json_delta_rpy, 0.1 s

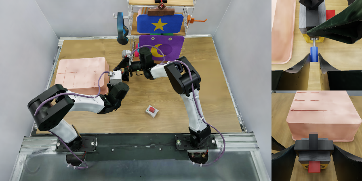R 383 100 96, -5 99 -11, 100 5 0, 72. L 304 98 62, 91 4 -42, 4 -100 0, 16. Camera -167 -19 861, 49 2 -87, -1 -100 -2

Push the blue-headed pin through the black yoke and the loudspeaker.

{"right": {"grip": 0.37}, "left": {"position": {"x": 0.2, "y": 0.3, "z": 0.5}, "grip": 0.00}}
